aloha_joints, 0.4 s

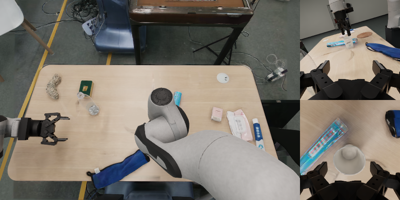R joints 11 10 13 -138 -4 147 130, 450 -37 107, 0 1 -100, -54 84 1, 85. L joints 35 32 11 -117 -51 78 130, 402 382 149, 6 -97 -21, -96 0 -26, 85. Camera 236 -10 891, 40 1 -91, 4 -100 0
[0.619, 0.556, 0.188, -2.041, -0.886, 1.353, 2.274, 0.99, 0.199, 0.172, 0.232, -2.405, -0.064, 2.572, 2.275, 1.00]

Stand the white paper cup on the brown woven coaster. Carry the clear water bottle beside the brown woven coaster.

[0.654, 0.758, 0.149, -1.797, -1.014, 1.247, 2.037, 1.00, 0.199, 0.172, 0.232, -2.405, -0.064, 2.572, 2.275, 1.00]
